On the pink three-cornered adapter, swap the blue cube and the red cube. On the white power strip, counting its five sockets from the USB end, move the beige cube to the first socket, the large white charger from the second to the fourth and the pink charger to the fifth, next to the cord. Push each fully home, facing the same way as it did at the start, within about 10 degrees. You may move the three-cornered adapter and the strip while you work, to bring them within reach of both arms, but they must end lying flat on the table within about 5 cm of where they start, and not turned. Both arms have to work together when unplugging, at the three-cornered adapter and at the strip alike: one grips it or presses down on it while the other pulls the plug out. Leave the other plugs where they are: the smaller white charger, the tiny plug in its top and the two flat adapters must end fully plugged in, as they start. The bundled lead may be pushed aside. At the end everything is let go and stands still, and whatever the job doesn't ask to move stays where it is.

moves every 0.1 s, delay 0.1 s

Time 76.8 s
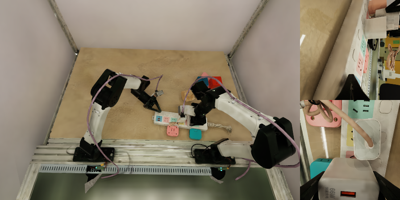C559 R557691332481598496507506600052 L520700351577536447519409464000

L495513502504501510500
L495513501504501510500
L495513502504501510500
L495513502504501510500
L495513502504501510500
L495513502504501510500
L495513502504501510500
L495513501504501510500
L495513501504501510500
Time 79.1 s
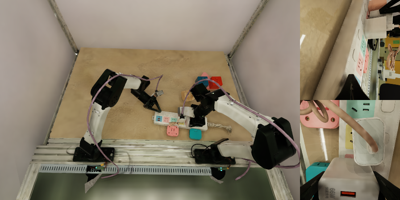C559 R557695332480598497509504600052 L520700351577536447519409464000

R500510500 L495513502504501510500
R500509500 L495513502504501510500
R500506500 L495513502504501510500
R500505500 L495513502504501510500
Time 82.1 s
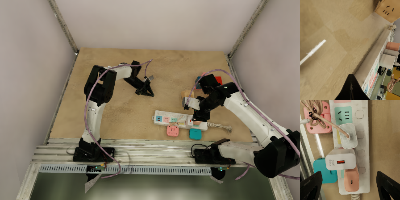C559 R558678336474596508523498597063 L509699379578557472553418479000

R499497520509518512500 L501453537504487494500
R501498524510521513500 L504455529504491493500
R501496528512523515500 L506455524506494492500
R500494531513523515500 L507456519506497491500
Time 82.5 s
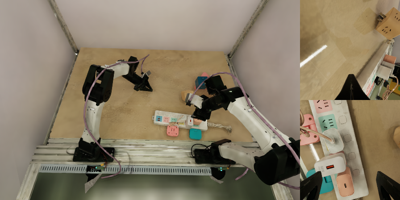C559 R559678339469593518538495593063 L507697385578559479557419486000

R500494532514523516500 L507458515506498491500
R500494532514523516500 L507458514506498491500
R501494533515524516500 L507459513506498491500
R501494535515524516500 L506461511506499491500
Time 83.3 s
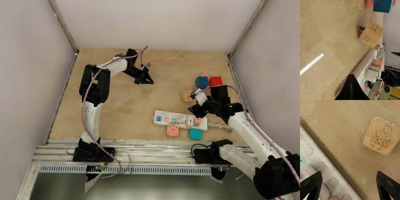C559 R560683352463578551577495564063 L509685391583554487552416482000

R507503538518525512500 L500507496
R506498535517521510500 L500508497
R504495533516518509500 L499508497
R503493530515515508500 L499508497
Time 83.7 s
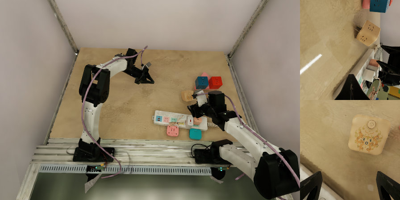C559 R562690357468570564589499546063 L509684391584553486550415482000

R503495526513513506500 L499508497
R503494523512511505500 L499508497
R502492521512510504500 L499508498
R502492520511509504500 L499508498
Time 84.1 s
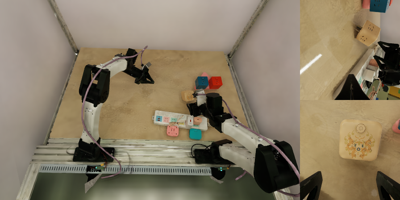C559 R563693361472565571593501536063 L509684391584553486550415482000

R502494518511509503500 L500508498
R503495517510509503500 L500507499
R503493515509507502500 L500505499
R503489514509505502500 L500503499
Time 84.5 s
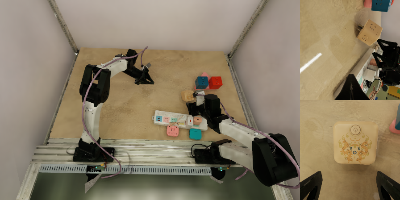C559 R563695363474562574595502531063 L509685390584553485551415483000

R502486513508504501500
R502488511507503500500
R503491509506503500500
R503491508505503499500
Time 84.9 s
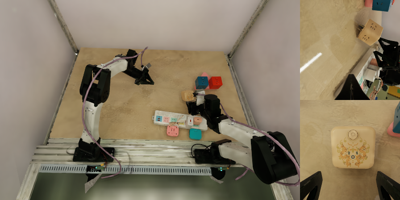C559 R563694365475559577596503529063 L509686390583553485551415483000

R502492507505502499500
R502495504503502499500
R500497503
hold
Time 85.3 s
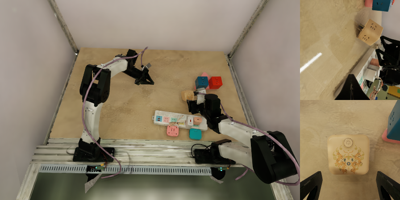C559 R564692366477556580596501527063 L509686390583553485551415483000

hold
hold
hold
hold
R497504507499500500511
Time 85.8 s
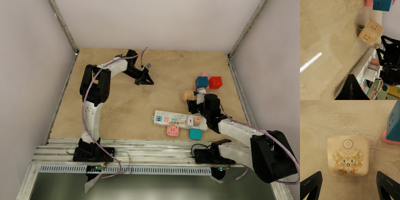C559 R564692367478555580596501526063 L509686390583553485551416483000

R494509516499500499511
R494507515500500499508
R493501521
R493490525507501501500
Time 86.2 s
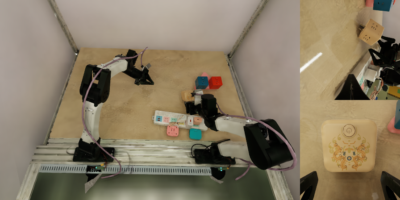C559 R563699367479561576596500527073 L509686390583554485551416483000

R493490528507501501500
R494492525506501501500
R495490520506501501500
R495490518506500502500
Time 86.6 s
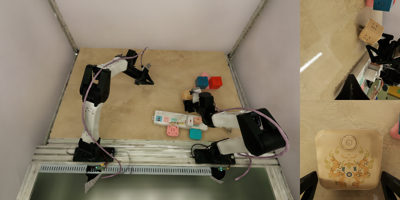C559 R562701371479561577597500526073 L509686390583554485551416483000

R495490517505500502500
R495492517504500501500
R495493518504500501500
R496493517504500501500
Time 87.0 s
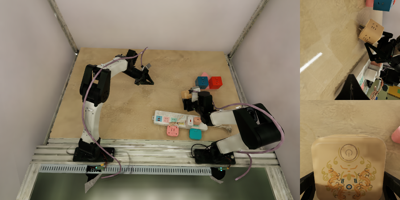C559 R561701374480559578597499526073 L509686390583554485551416483000

R497493514504500501500
R497491511504500501500
R498489510504500501500
R498490510503500501500
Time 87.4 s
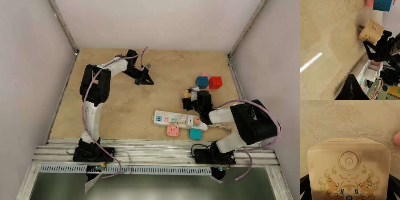C559 R561702376479559578597499526073 L509686390583554485551416483000

R498491509503500501500
R498491509
R499493507
R500496504
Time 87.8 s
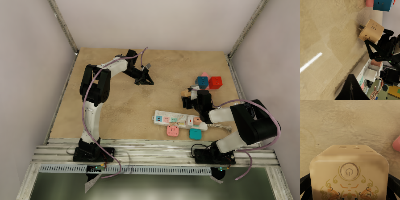C559 R560700378479557580597499526073 L509686390583554485551416483000

hold
hold
hold
hold
R500500499500500500460
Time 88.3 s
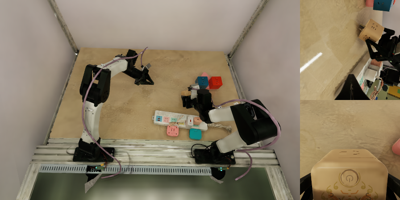C559 R560700378479556580597499526073 L509686390583554485551416483000

R500500499500500500460
R500501499500499500460
R500501500500500500460
R500501499500500500460
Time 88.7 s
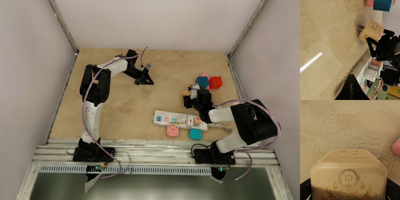C559 R560700378479556580597499526058 L509686390583554485551416483000

R499500499500499500460
R500495499
R500488499
R500475499
R500461500
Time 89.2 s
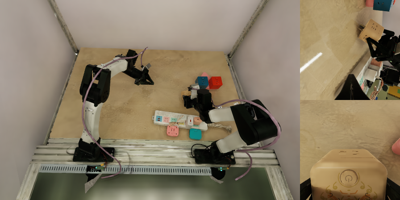C559 R560699378479557580597499526058 L509686390583554485551416483000

R499464502
R500476501
R501496497
R502506494495500498490
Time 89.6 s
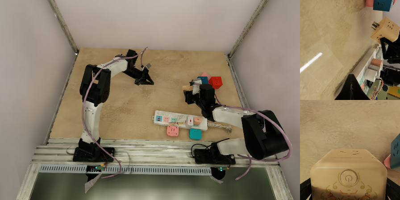C559 R560689379478554582597500526058 L509686390583554485551416483000

R501502497
R501498499
R500495501
R499493502
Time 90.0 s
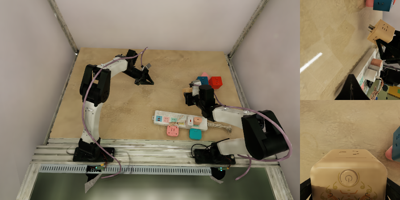C559 R560692378479558579597499526058 L509686390583554485551416483000

R499492503
R499493502
R500496501
R500498501
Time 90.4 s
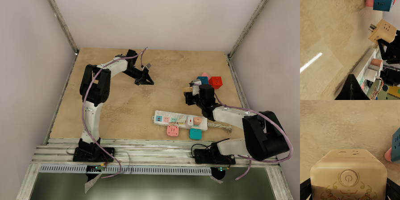C559 R560690378479557579597499526058 L509686390583554485551416483000

hold
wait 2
R498490499499501501490
R496481498
R487480491492505500490
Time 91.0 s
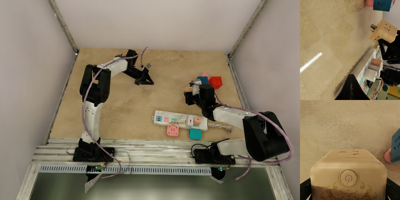C559 R560689378479557579597499526058 L509686390583554485551416483000

R480485484486508500490
R473499475478512498490
R476512468472515497490
R483519466469519495490
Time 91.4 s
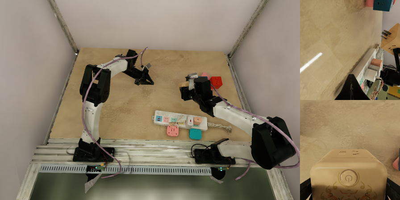C559 R550678377478560577597503525058 L509686390583554485551416483000

R487523465468520493490
R489524464468521492490
R490522463469521491490
R490519462470521491490
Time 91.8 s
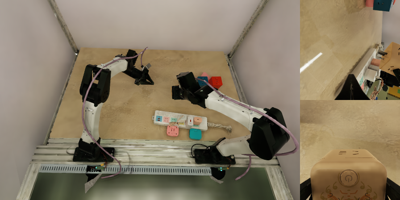C559 R539677371485577562599508514058 L509686390583554485551416483000

R490517462470520490490
R492517455472519489490
R493518450473517489490
R499518451477514489490
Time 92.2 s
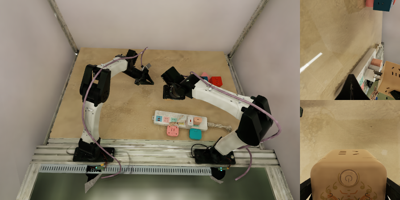C559 R529677364493589544600508499058 L509686390583554485551416483000

R504519448481511490490
R508519449486509491490
R510519450489507491490
R511517458492506492490
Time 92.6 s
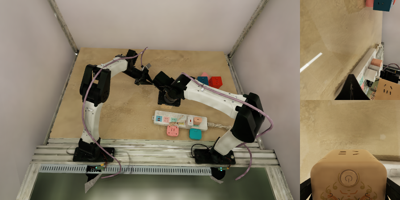C559 R524678353498594533599506491058 L509686390583554485551416483000

R516520464493505491490
R519520470494505492490
R518519473495504492490
R518516477496503492490
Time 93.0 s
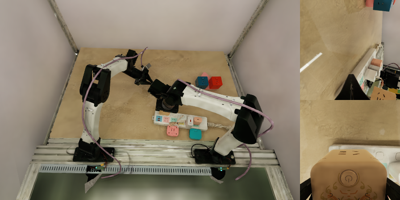C559 R523681345499596529599504489058 L509686390583554485551416483000

R516516482497503493490
R516516486497502493490
R516516488498502493490
R514515489498502494490
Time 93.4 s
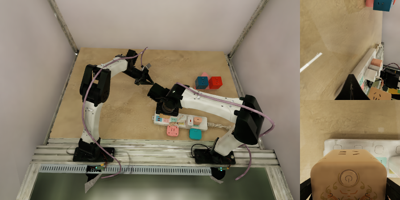C559 R523683343501596528599503487058 L509686390583554485551416483000

R514516489498502494490
R514517489498501493490
R514517489498501493490
R514515489498501493490
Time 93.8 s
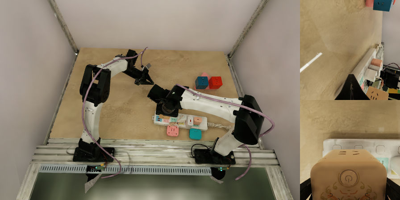C559 R523685342500596528599504487058 L509686390583554485551416483000

R515514490498501493490
R515513490497501493490
R516512490497501492490
R516512490497501492490
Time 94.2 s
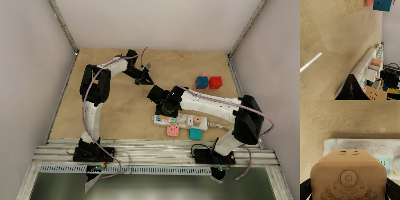C559 R523686342500596529599504487058 L509686390583554485551416483000

R516512490497501492490
R515511490497501492490
R513508492498501494490
R510504496499501495490
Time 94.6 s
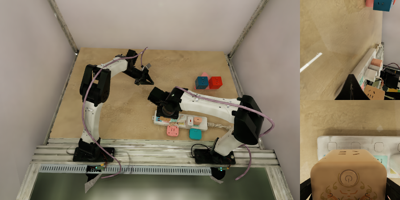C559 R525688340502596527599501487058 L509686390583554485551416483000

R507503499500501496490
R504500501
R502500502
hold
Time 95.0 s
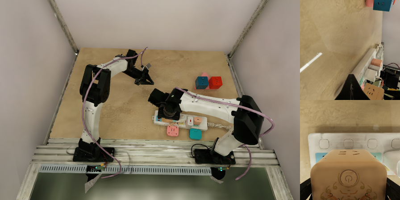C559 R527688339506596526599498486058 L509686390583554485551416483000

hold
hold
R498500501
R498500500
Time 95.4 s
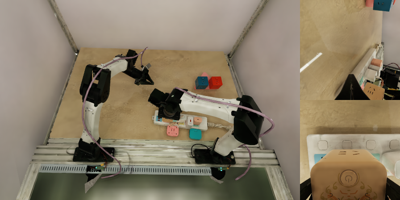C559 R527688340507596526599497486058 L509686390583554485551416483000

R498500500
R498499501
R498499501
R498499501
R498499501
R497500501
R497500501
R496501501
R496501501
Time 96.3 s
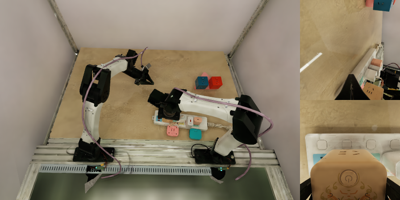C559 R527689339508596526599496486058 L509686390583554485551416483000

R495500501
R495500501
R495501501
R495500502
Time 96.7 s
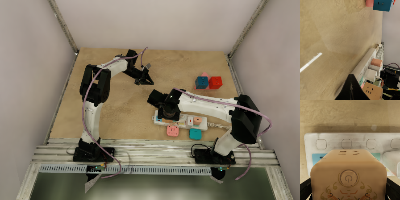C559 R527690339508596526599495486058 L509686390583554485551416483000

R495500502
R495499502
R495499502
R495499502
R495499502
R496499502
R498499502
R499499501
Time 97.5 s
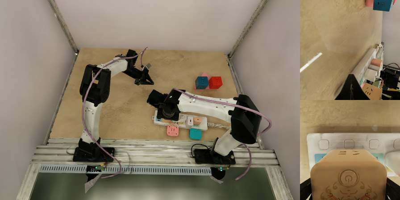C559 R526690339507596526599497486058 L509686390583554485551416483000

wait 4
R501500501
hold
R502500501
R502500501
R502500501
R502500501
R502500501
hold
R501501500
R501502500
R501504499
R501505499
R502506499
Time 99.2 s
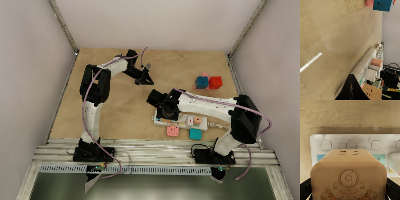C559 R525690340506596527599498486058 L509686390583554485551416483000

R503508498
R504510497
R505513497
R507516496499500499490
